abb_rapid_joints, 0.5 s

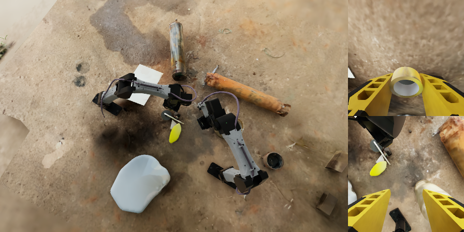R joints 54 88 92 -75 0 -7, 193 -167 230, 18 26 -95, 87 -49 3, 60. L joints -62 132 110 -74 0 -68, 198 58 39, -4 9 -99, 11 -99 -10, 45. Camera -76 -133 1139, 20 13 -97, 52 -86 0
T_ROB_R: MoveAbsJ [54.3,87.9,91.9,-75.4,0.3,-6.7], vmax, fine, tool0;
T_ROB_R: g_MoveTo 60.4;
T_ROB_L: MoveAbsJ [-62.0,132.4,110.2,-73.8,0.4,-68.4], vmax, fine, tool0;
T_ROB_L: g_MoveTo 45.1;

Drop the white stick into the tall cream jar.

T_ROB_R: MoveAbsJ [68.3,116.6,109.3,-73.4,1.5,-12.6], vmax, fine, tool0;
T_ROB_R: g_MoveTo 60.1;
T_ROB_L: MoveAbsJ [-50.3,97.4,71.8,-65.8,0.3,-56.1], vmax, fine, tool0;
T_ROB_L: g_MoveTo 0.0;
